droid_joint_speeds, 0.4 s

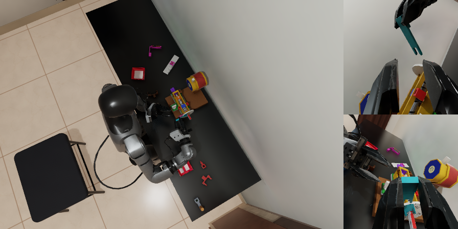R joints -13 -43 -1 -7 31 -22 71, 235 -86 198, 16 98 -9, 85 -10 52, 17. L joints -3 37 -43 -18 49 -12 31, 216 -20 151, 63 -70 34, -13 -53 -84, 29. Camera 87 -322 1257, 12 25 -96, 90 -44 0

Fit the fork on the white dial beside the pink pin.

[-0.07, 0.06, 0.01, 0.10, -0.34, -0.31, 0.00, 1.00, 0.07, -0.02, -0.01, -0.11, -0.35, 0.05, -0.22, 0.64]
